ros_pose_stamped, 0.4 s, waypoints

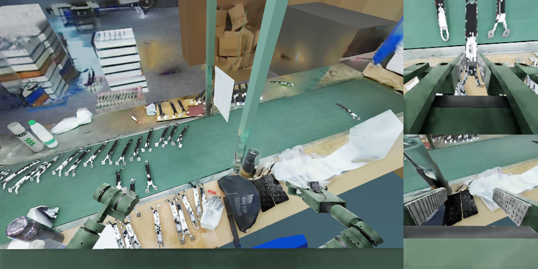R 491 -426 215, 75 -1 -66, -2 -100 0, 85. L 456 345 87, 29 9 -95, 28 -96 0, 26. Base. Camera 114 1 938, 68 0 -73, 0 -100 0
right_pose: {position: {x: 0.4912, y: -0.4258, z: 0.2149}, orientation: {x: 0.910, y: -0.009, z: 0.415, w: 0.003}}
right_gripper: {position: 0.0852}
left_pose: {position: {x: 0.4560, y: 0.3454, z: 0.0871}, orientation: {x: -0.978, y: -0.140, z: -0.151, w: 0.022}}
left_gripper: {position: 0.0257}
base: {forward: 0.0000, left: 0.0000, turn_left: 0.000}

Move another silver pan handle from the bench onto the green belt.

right_pose: {position: {x: 0.4913, y: -0.4257, z: 0.2149}, orientation: {x: 0.910, y: -0.009, z: 0.414, w: 0.003}}
left_pose: {position: {x: 0.5517, y: 0.3981, z: 0.0758}, orientation: {x: -0.974, y: -0.169, z: -0.150, w: 0.025}}
left_gripper: {position: 0.0000}
